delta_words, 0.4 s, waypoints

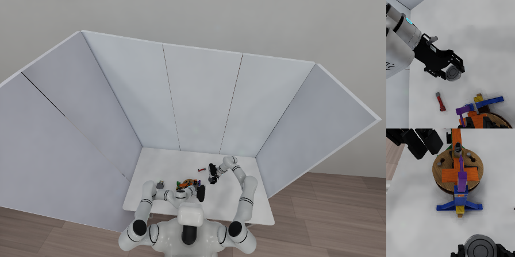R 129 1218 447, -33 94 -5, -7 3 100, 54. L 9 1122 367, 29 84 46, -16 52 -84, 20. Camera 1334, -1 77 63, 100 2 0

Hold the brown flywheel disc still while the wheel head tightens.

R left 6 up 27 away 12 cw 2 tipright 2 close 41 L left 8 down 3 near 5 tipnear 9 ccw 22 tipright 17 close 1
